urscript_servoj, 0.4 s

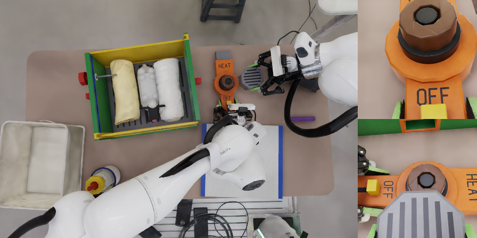R joints -52 37 62 -104 13 123 -96, 629 -252 107, -5 69 -72, 100 8 0, 75. L joints -35 49 -29 -81 89 120 -110, 560 -187 18, 79 6 -61, 8 -100 -1, 58. Camera 451 -5 845, 6 1 -100, -2 -100 -1
servoj([-0.9036, 0.6521, 1.0741, -1.8067, 0.2193, 2.1523, -1.6746]) # right
rq_move(35) # right
servoj([-0.6182, 0.8585, -0.5124, -1.4069, 1.5470, 2.0949, -1.9148]) # left
rq_move(85) # left

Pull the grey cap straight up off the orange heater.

servoj([-1.0498, 0.5976, 1.1145, -1.9057, 0.2550, 2.1278, -1.7641]) # right
rq_move(152) # right
servoj([-0.6218, 0.8600, -0.5096, -1.3994, 1.5474, 2.0855, -1.9156]) # left
rq_move(42) # left
